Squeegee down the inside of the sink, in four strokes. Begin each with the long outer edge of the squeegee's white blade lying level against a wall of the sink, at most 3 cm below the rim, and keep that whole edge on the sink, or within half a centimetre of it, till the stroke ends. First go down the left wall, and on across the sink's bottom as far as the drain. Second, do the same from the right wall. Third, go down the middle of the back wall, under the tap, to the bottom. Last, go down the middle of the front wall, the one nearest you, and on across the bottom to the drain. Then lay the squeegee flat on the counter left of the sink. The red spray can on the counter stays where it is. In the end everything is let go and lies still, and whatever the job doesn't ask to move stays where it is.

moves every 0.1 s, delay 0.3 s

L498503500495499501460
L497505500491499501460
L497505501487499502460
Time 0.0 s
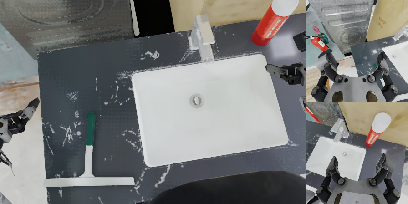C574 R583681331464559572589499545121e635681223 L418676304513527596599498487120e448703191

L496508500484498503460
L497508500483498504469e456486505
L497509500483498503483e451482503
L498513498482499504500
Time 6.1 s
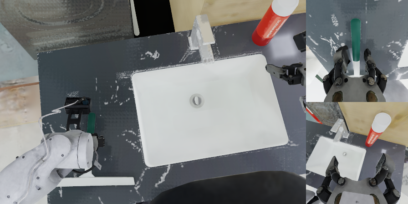C574 R583681331464559572589499545121e635681223 L455733284500597526600500501045e398662215

L501499500500500500460
L501499500500500500460
L501500500500500500469
L501499500501500500479
L501499500501501500479
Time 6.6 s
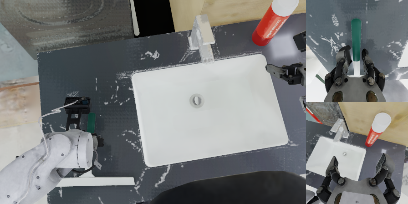C574 R583681331464559572589499545121e635681223 L455733284500597525600500501027e398662215

L501500499500501500479
hold
hold
hold
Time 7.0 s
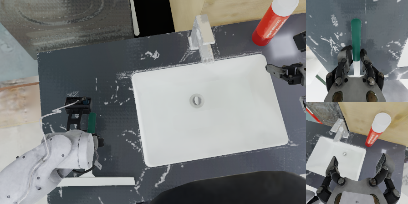C574 R583681331464559572589499545121e635681223 L455732284500597526600500501022e398662215

hold
L501495501500504500490
L502491501500508500490
L505484501500513500490
L507480501500516500490
L508479501501518500490
L508480499501519500490
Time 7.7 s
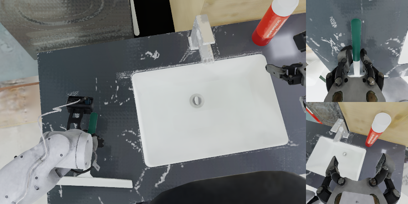C574 R583681331464559572589499545121e635681223 L456730284503597524599500489022e397660215

L508484498501519500490
L508487498501519500490
L509492496500518500490e497487503
L510496496500518500490e498488505
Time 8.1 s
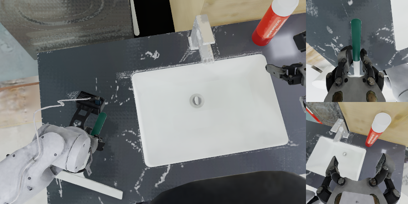C574 R583681331464559572589499545121e635681223 L459723283509597523593500463022e396656216

L509499496501519500490
L509499495501519500490
L509499494500518500490
L509499495500519500490
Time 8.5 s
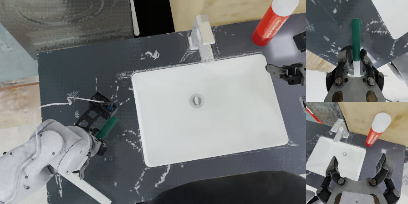C574 R583681331464559572589499545121e635681223 L464721282516597520579500438022e395653217

L509500494500519500490
L509501494500518500490
L507509495500515500490
L505515497500511500490e501498504
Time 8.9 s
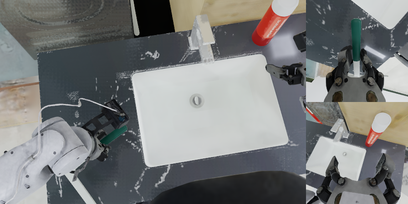C574 R583681331464559572589499545121e635681223 L467721279520597516561500421022e395653218

L503517496500508500490e501499503
L502513498500507500490
L502510499500504499490
L502509499
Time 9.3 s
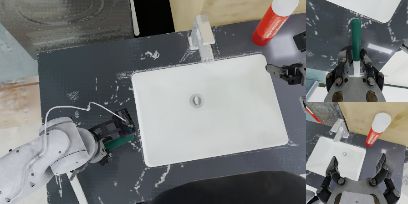C574 R583681331464559572589499545121e635681223 L469726277522597512544501410022e396653219

L501508498499502500490
L501508498
L501508500
L502508499500502500490
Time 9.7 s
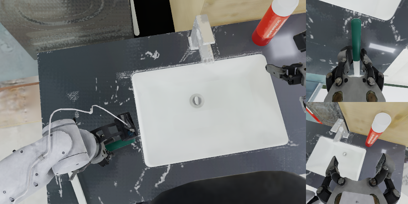C574 R583681331464559572589499545121e635681223 L469729277523597510540500408022e396654219

L502505499
L502502499
hold
hold
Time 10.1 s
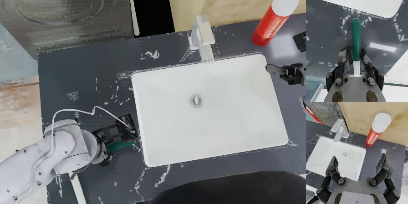C574 R583681331464559572589499545121e635681223 L469732277523597510538500408022e397654220

hold
hold
hold
L500500500500500500524
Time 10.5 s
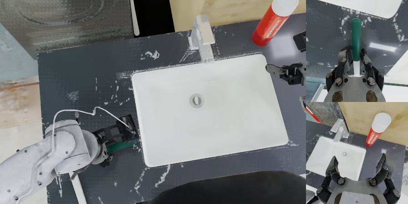C574 R583681331464559572589499545121e635681223 L469732277523597510538500407022e397655220

L500500500500500500524
L500500500500500500519
hold
hold
hold
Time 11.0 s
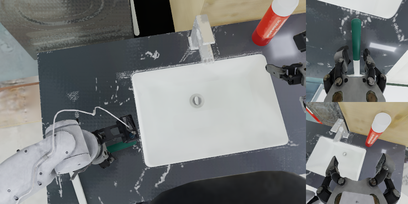C574 R583681331464559572589499545121e635681223 L469732277523597510538500407042e397655220

hold
L497486502500499499500
L495472504500497499500
L484459516502493499500
L476454523503490497500
L467456531504486497500
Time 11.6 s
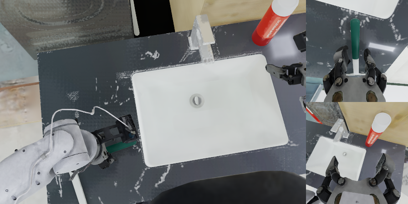C574 R583681331464559572589499545121e635681223 L469729276524597509539499408044e396653219

L464460533504484497500
L461465535504483497500
L459467536504483496500
L464474531504485497500
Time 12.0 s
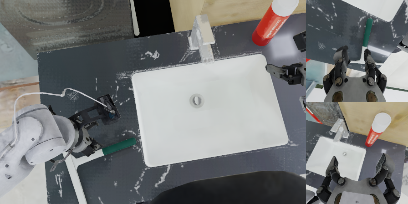C574 R583681331464559572589499545121e635681223 L460713285527595515552499415044e393646215

L469479527504487498500
L473482523503488497500
L481487516502492498500
L481487516502492499500
